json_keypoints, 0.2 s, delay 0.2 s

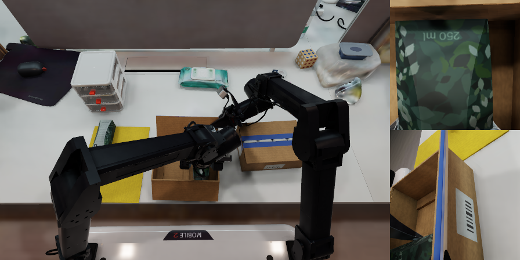R 366 -68 104, -27 90 -34, 76 -2 -65, 4. L 261 -28 52, 29 2 -96, -3 -100 -3, 52. Camera 0 -4 704, 50 -1 -86, -1 -100 1
{"right": {"points": [398.4, -175.8, 144.7, 356.9, -67.4, 111.8, 375.0, -67.8, 96.3]}, "left": {"points": [226.2, -30.5, 167.0, 259.5, -63.8, 51.0, 261.8, 7.6, 53.2]}}

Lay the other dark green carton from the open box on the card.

{"right": {"points": [398.3, -175.8, 144.9, 358.3, -67.4, 110.8, 373.5, -67.8, 97.8]}, "left": {"points": [227.6, -29.7, 244.3, 263.2, -45.5, 129.7, 264.2, -14.0, 130.0]}}
